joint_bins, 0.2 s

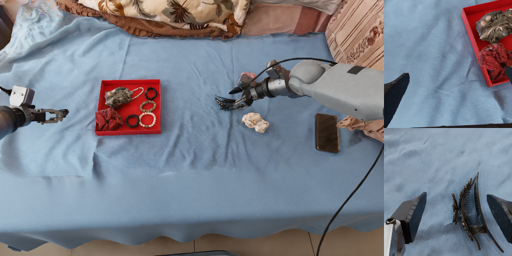R joints 7 50 -79 55 60 0 -38, 600 -167 77, 26 58 -77, 91 -41 0, 70. L joints -38 -11 109 -100 -93 8 -9, 512 412 177, 63 -12 -77, -18 -98 0, 100. Camera 104 29 820, 46 -6 -89, -5 -100 4

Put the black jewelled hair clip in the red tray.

127 130 127 113 127 139 113 180 128 128 128 128 128 128 128 255
